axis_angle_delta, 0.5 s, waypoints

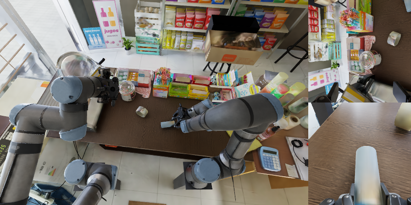R 348 -199 32, -12 70 -70, 99 16 -1, 42. L 334 140 509, 64 -15 -75, -75 10 -66, 88. Camera -120 -49 1085, 53 -2 -85, -1 -100 1

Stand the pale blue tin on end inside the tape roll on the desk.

right position: 0.1 0.0 3.1; rotation: 0.02 -0.59 -0.81 0.8; gripper: 0.2
left position: -0.1 0.0 0.0; rotation: -0.04 -0.54 0.84 0.1
